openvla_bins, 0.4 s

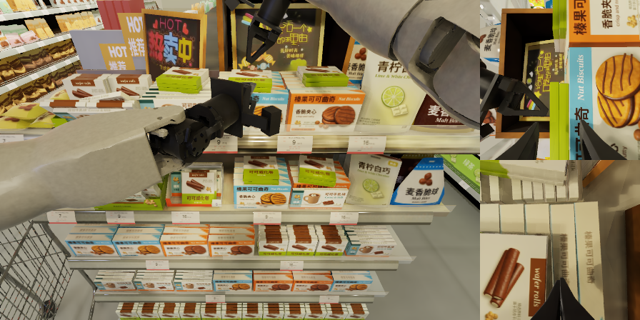R 27 -258 598, -42 72 55, 4 -59 80, 0. L 23 -137 494, 53 -49 69, -1 81 59, 35. Base. Head 0 36. Camera 281, 0 -81 -59

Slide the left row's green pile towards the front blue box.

126 136 134 129 128 127 0 128 124 135 129 128 126 102 128 128 128 128 128
